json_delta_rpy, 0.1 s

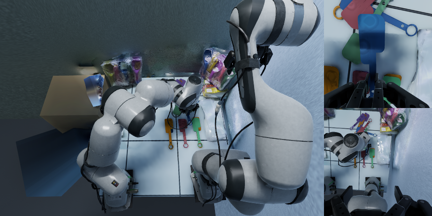R 271 -321 614, 0 0 -100, 0 -100 0, 90. L 388 -196 62, -3 0 -100, 13 -99 0, 15. Camera -171 4 1183, 48 -2 -88, -7 -100 -1

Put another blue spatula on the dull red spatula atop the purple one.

{"left": {"position": {"x": -24.8, "y": 3.1, "z": -1.9}, "rotation": {"roll": 0.0, "pitch": 0.2, "yaw": -1.5}, "grip": 0.00}}
